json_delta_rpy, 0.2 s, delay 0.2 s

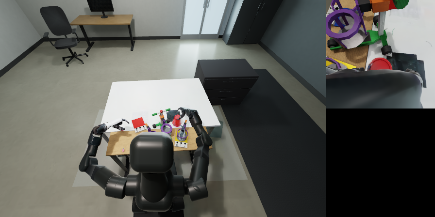R 629 -169 148, -8 63 -77, 98 18 5, 78, tips -55 78 168, -59 172 176, -50 91 113, -69 94 108, -86 95 101. L 465 291 197, -16 -61 -78, 88 -44 16, 52, tips -5 111 153, -4 183 159, 16 107 102, 27 112 103, 43 113 105. Camera -95 -35 1141, 63 1 -78, 2 -100 0

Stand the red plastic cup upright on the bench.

{"right": {"position": {"x": -0.1, "y": -0.9, "z": -1.0}, "rotation": {"roll": -0.2, "pitch": 0.1, "yaw": -0.1}, "grip": 0.99}, "left": {"position": {"x": -1.3, "y": 6.2, "z": -1.0}, "rotation": {"roll": -1.2, "pitch": 0.7, "yaw": 0.2}, "grip": 0.67}}
